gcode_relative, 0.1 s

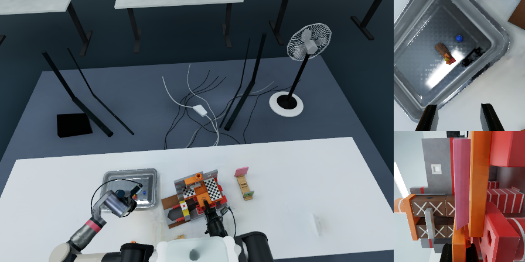R 318 -75 108, 96 28 0, 0 1 -100, 10. L 346 344 169, 35 0 -94, -66 -71 -25, 46. Camera -96 -14 1426, 57 -3 -82, -8 -100 -2

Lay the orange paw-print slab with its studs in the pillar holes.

T1 G91 G1 X-0.1 Y0.4 Z-1.0 A0.0 B0.0 C0.0 S0.0
T2 G91 G1 X0.0 Y0.0 Z0.0 A0.0 B0.0 C0.0 S46.1
